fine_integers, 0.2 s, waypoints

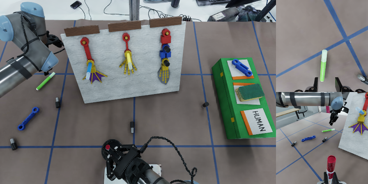R 191 79 199, 47 68 -57, 74 -65 -16, 14. L 583 466 79, -42 27 -87, -55 -84 0, 38. Camera 199 -14 797, 34 -2 -94, -1 -100 2
19150,7934,19903,-22289,-8959,-10570,1351,58299,46599,7876,-27834,8281,7459,3819

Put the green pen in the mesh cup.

19148,7946,19912,-22287,-8952,-10573,41,58363,46614,7754,-27813,8329,7426,3824
